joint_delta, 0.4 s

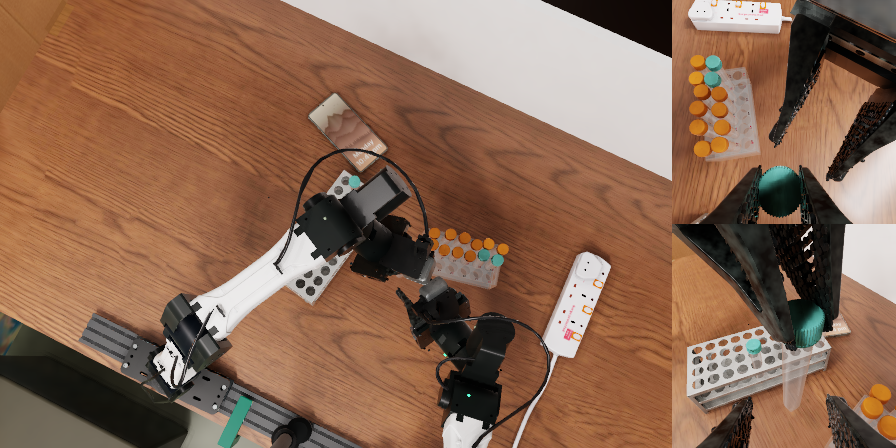R joints 9 74 45 -5 -47 -25, 323 -71 227, 45 81 -37, 87 -48 -1, 38. L joints -29 112 116 -71 37 52, 344 -49 270, 0 -66 -75, -100 -4 3, 20. Camera 159 -11 1470, 16 8 -98, 44 -90 0

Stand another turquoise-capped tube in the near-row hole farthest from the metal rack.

R521513517515528530501 L498510513487528545495
